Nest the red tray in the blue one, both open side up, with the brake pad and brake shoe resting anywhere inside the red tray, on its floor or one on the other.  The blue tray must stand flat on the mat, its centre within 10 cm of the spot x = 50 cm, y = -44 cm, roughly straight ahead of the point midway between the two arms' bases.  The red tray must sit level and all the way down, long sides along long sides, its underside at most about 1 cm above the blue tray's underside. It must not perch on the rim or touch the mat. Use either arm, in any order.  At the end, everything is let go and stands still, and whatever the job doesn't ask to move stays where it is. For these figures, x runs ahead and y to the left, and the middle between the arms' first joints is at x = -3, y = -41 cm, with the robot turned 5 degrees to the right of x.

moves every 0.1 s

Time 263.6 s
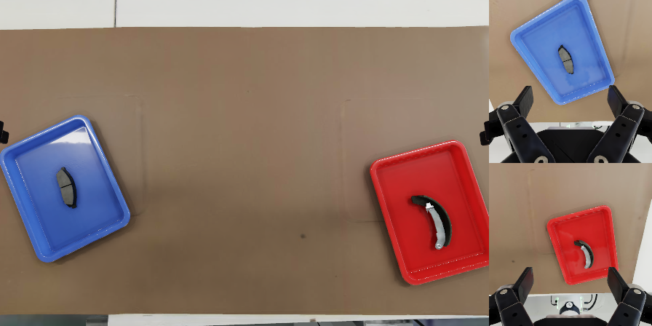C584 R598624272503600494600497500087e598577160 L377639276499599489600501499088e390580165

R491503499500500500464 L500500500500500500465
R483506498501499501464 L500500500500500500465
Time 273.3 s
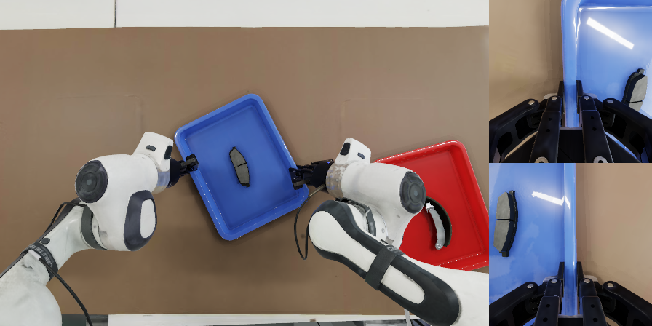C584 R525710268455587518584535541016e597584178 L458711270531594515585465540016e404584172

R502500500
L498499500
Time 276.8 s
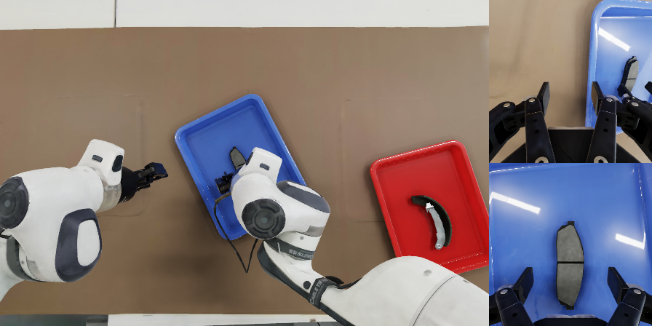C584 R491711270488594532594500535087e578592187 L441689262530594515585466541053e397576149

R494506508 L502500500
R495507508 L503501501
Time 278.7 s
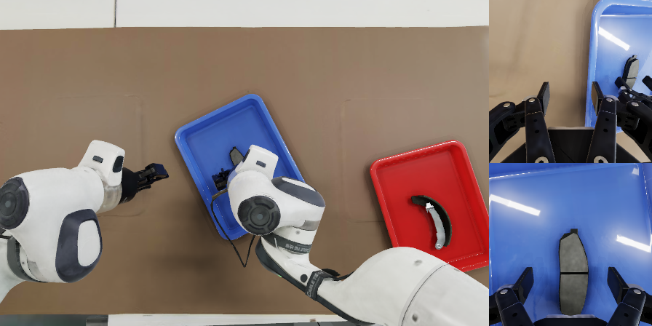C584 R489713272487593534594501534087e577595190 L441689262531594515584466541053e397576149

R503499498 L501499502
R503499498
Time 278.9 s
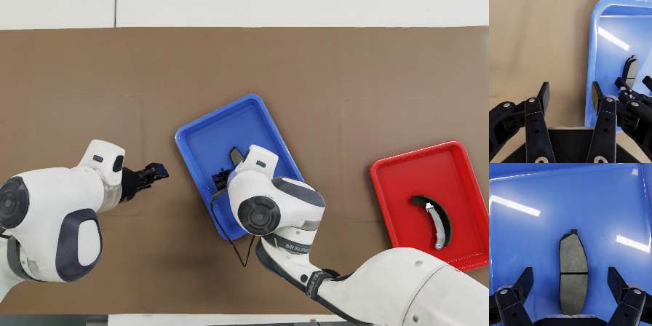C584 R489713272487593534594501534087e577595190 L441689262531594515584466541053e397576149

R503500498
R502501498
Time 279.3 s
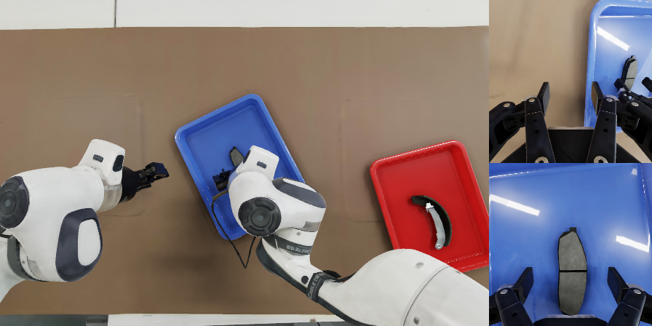C584 R489713272488593534594500534087e577594189 L441689262531594515584466541053e397576149

hold
hold
hold
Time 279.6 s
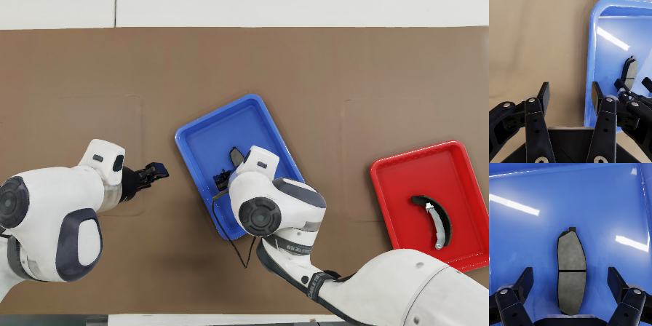C584 R489713272488593534594500534087e577594189 L441689262531594515584466541053e397576149

R499501500500501500460
R498502500500501500460
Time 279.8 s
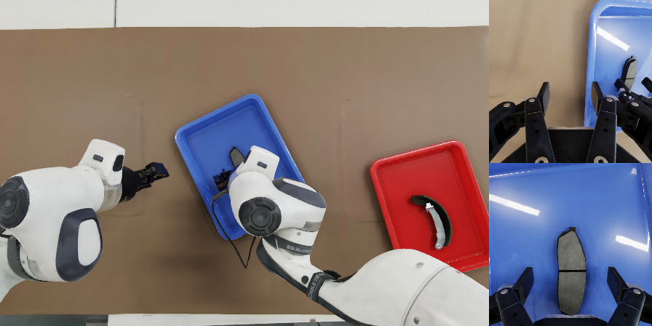C584 R489713272488593534594500534087e577594189 L441689262531594515584466541053e397576149

R498502500500500500460
R498502500500500500460
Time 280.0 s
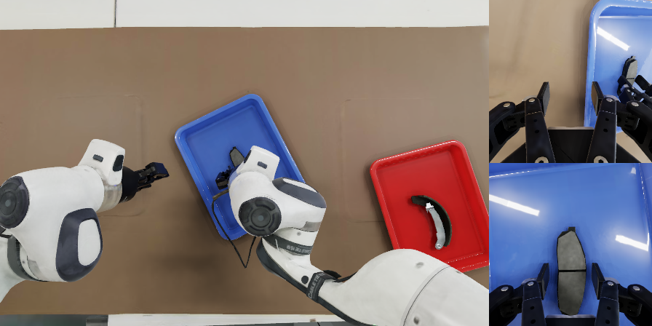C584 R490713272488593534594500533050e577594189 L441689262531594515584466541053e397576149

R498502500500500500460
R498502501500500500460
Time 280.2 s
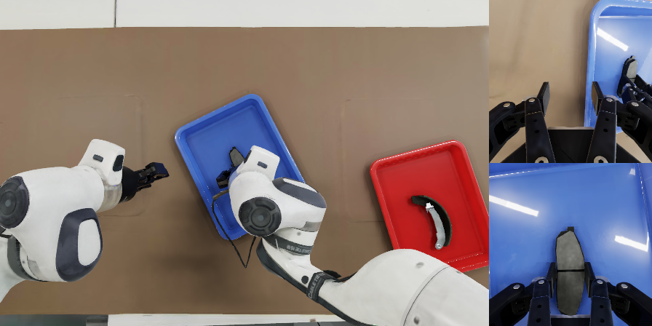C584 R490713272488593534594500533037e577594189 L441689262531594515584466541053e397576149

R498502500500499500463
R498502500500499500463
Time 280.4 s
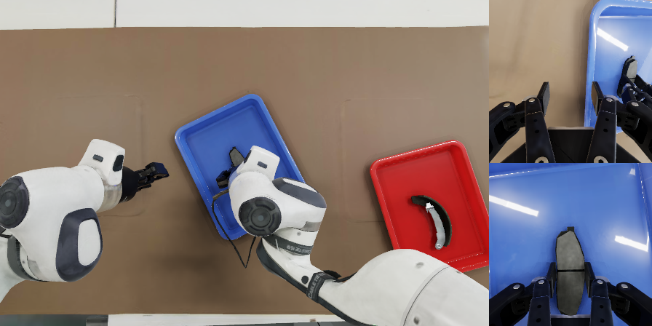C584 R490713272488593534594500533037e577594189 L441689262531594515584466541053e397576149

R499489500500499500463
R501476500
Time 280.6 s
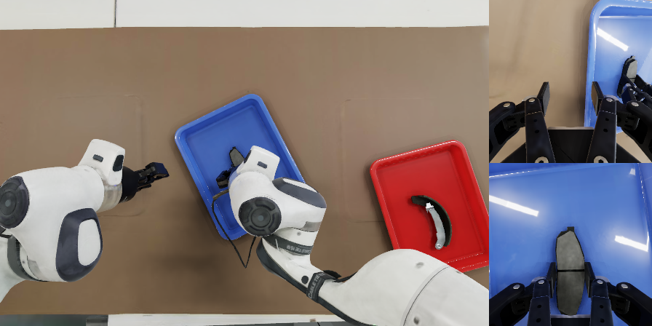C584 R490713272488593534594500533037e577594189 L441689262531594515584466541053e397576149

R516457499 L507501498
R531440497 L514502497
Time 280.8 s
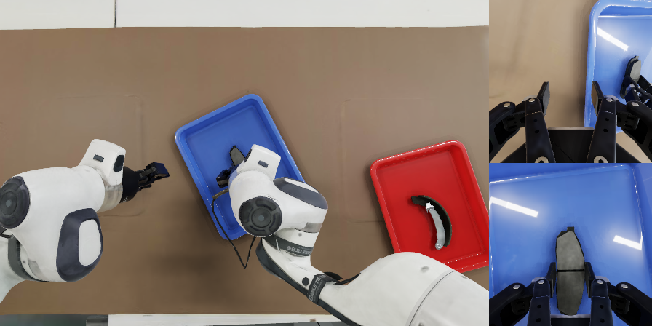C584 R491709273488593534594500533037e578592187 L442689262531594515585465541053e397576149

R554444494499500500490 L527503494
R574455490 L537503492499500500500
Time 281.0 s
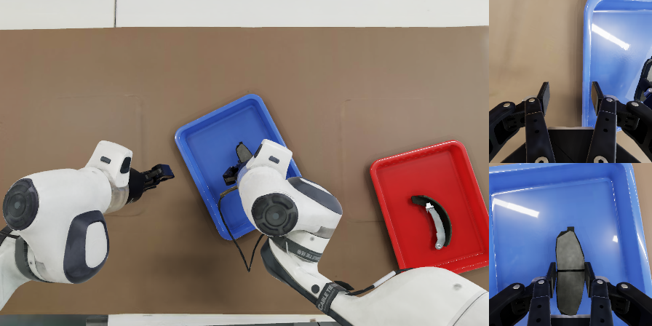C584 R497701273488593534594500533037e582588182 L446690261531594515585465539053e397577150

R586474486 L551504490499500499500
R588486484500500500490 L560504489
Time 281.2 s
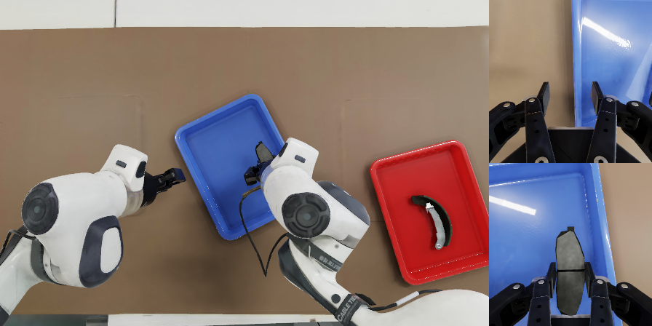C584 R511697272490594533595499532037e586583174 L454690259532594515586465538053e399577150

R586492484 L566505489499500499500
R584493485502501502490 L568505490499500499500
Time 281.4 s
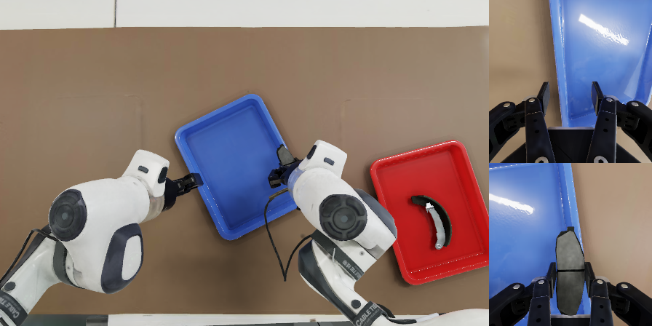C584 R524698271490594532595500532037e588580167 L464691257533593514586464537053e400577152

R582492487 L568506491500501500500
R583490489503501501490 L566506492500501500500
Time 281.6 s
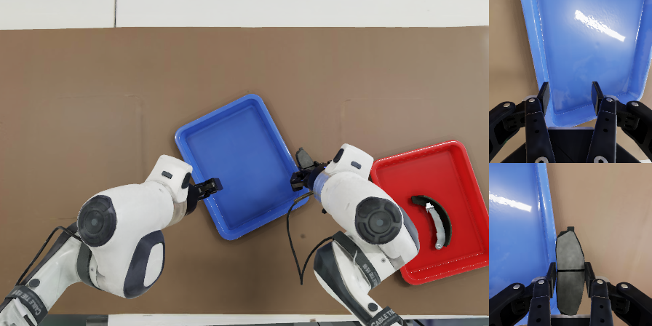C584 R533698269489594531595501531037e589578163 L472691255534593514586463536053e402578154

R583488491503501500490 L566506493
R583488493504501500490 L566506493500501500500
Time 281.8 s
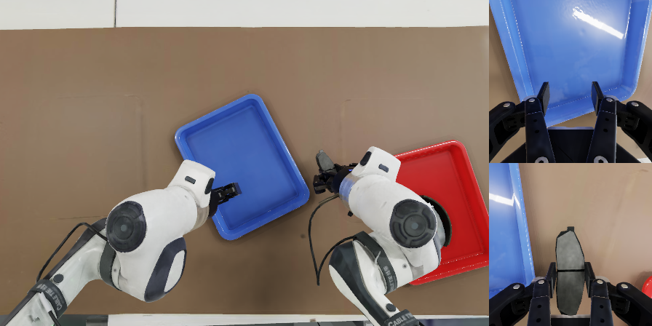C584 R549698267490595531595500530037e590576156 L485692252535593514586463534053e405579157

R582488494504501501490 L567506494500502500500
R581489494504501501490 L567506494
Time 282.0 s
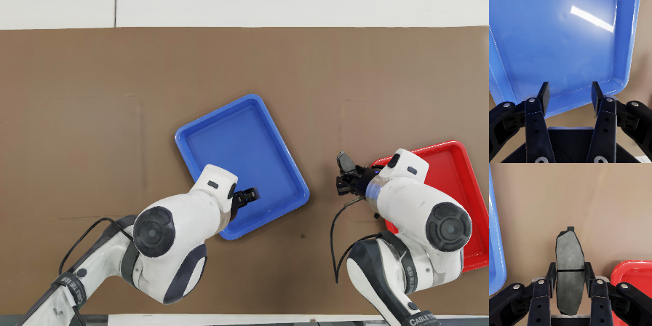C584 R559698266491595531596500529037e591576152 L493693250536593513586462533053e407580160

R580489493504501501490 L567506495500502500500
R578489493504501501490 L568506495
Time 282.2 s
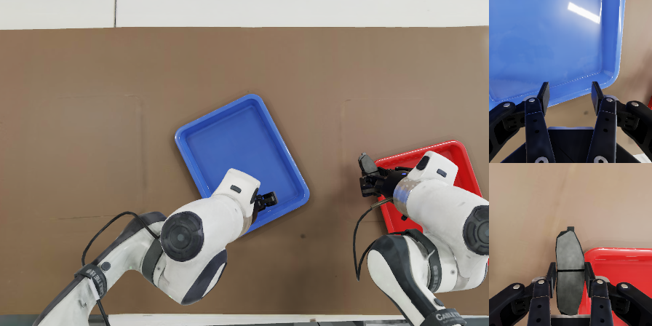C584 R576698265491595531596500527037e593575148 L506694247536592512587462531053e411582164

R576489493504501501490 L569506495500502500500
R576490494504500502490 L569506495500502500500
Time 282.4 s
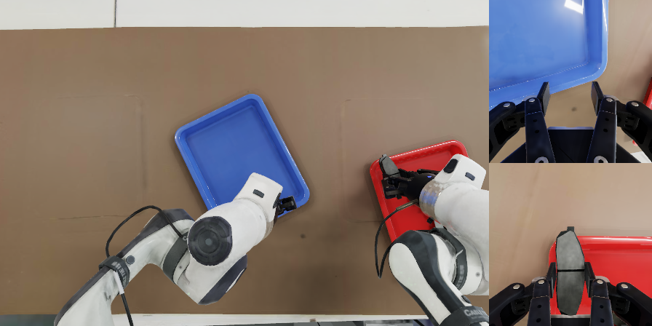C584 R589698264492594532597499526037e595575146 L517695245537592512588461529053e415584168

R575490494503500502490 L570506496500502499500
R576491494503500502490 L569506497
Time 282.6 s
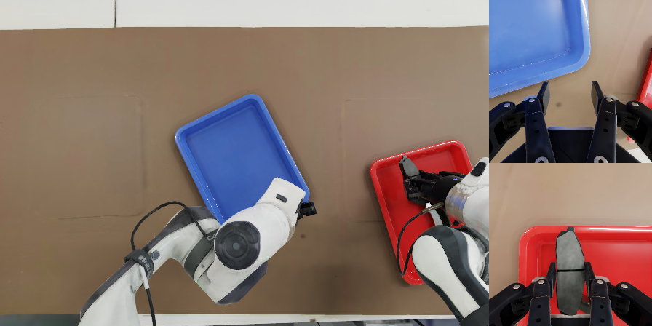C584 R601698263492594533597499525037e597575145 L527696242539592510588460527053e419587171

R574498494 L568506499501501500500
R573505495 L568506499
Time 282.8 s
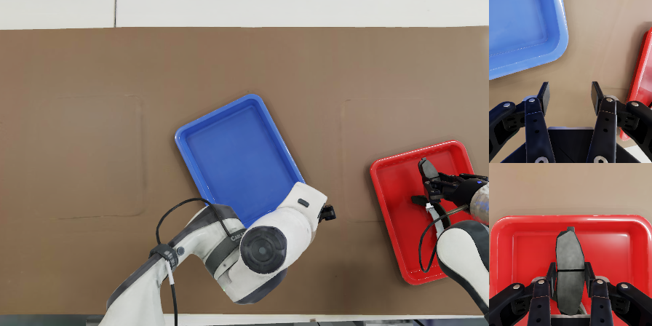C584 R613698261492594533597500525037e599575145 L538696240540591510588459525053e424591174

R558518497 L568506500501500501500
R543530500 L568506500501500502500
